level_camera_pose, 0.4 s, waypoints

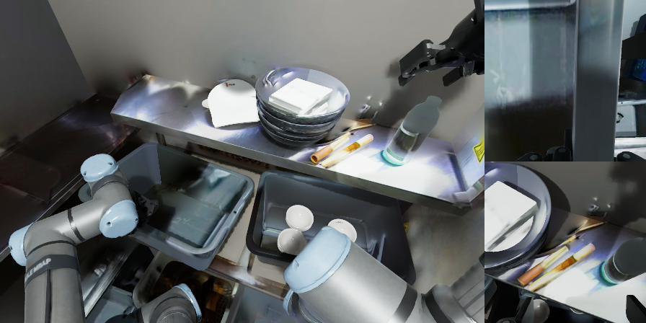R 366 241 458, 1 87 50, 100 -1 0, 87. L -320 735 400, 2 100 5, -40 5 -91, 11. Camera 974, 1 72 69, 100 -2 0
R591560364501587550600499500087 L420684350502600505460505409011

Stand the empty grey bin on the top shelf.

L423676352501600503460503409000
